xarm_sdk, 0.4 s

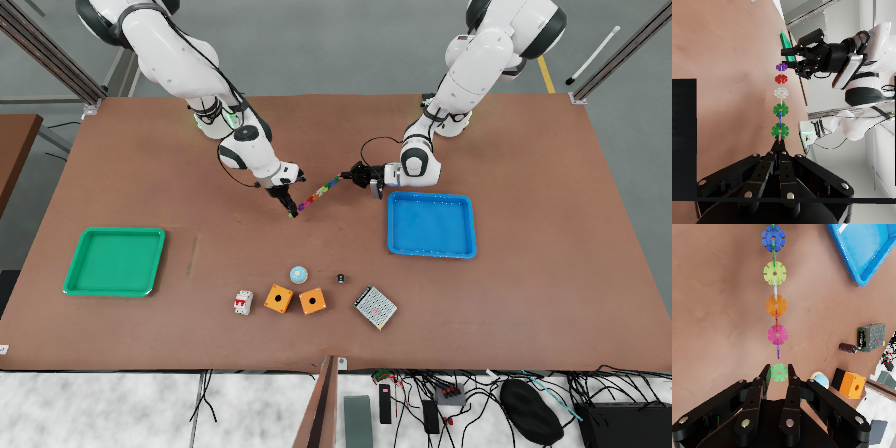R 466 -145 113, 31 26 -92, 70 59 40, 31. L 311 47 106, -17 -94 -30, -29 -24 92, 2. Camera 848 29 1043, -34 -1 -94, 0 100 -1
right.set_servo_cartesian([465.6, -145.2, 112.6, 156.5, 0.1, 130.2])
right.set_gripper_position(292)
left.set_servo_cartesian([311.1, 46.9, 106.4, 108.1, -13.6, -14.7])
left.set_gripper_position(19)

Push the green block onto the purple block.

right.set_servo_cartesian([464.4, -148.2, 117.0, 156.5, 0.6, 130.4])
right.set_gripper_position(0)
left.set_servo_cartesian([310.8, 47.0, 106.6, 108.1, -13.6, -14.7])
left.set_gripper_position(0)
